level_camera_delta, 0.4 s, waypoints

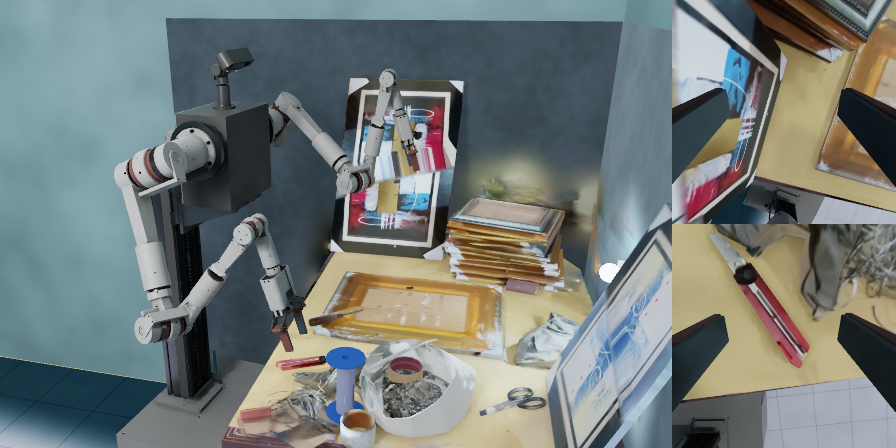R -96 797 1326, 28 96 -10, -35 0 -94, 78. L 265 533 2009, 29 96 -3, 7 -6 -100, 77. Camera 866, 0 34 94, 100 0 0

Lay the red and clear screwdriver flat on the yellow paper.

R500500500500500500500 L534513343525595483500
